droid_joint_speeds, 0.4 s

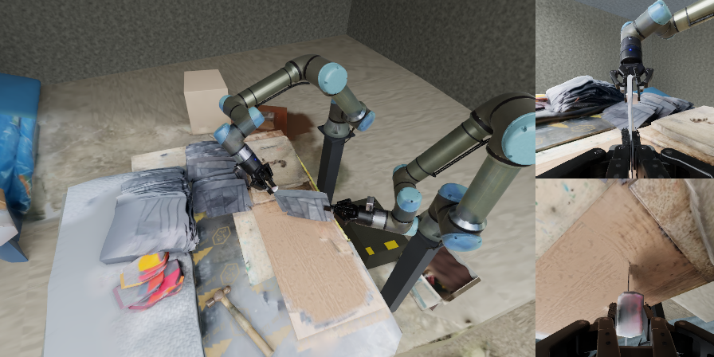R joints 101 -47 60 -78 -56 -128, 597 23 150, -46 48 -75, -73 -68 2, 31. L joints 53 -88 150 -59 95 3, 434 196 139, 74 -68 -5, -68 -74 -4, 5. Camera 959 823 1057, -28 -66 -70, -92 40 0

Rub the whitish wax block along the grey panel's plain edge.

[0.02, -0.03, 0.03, -0.06, -0.03, 0.05, 1.00, 0.00, 0.00, 0.00, 0.00, 0.00, 0.00, 1.00]
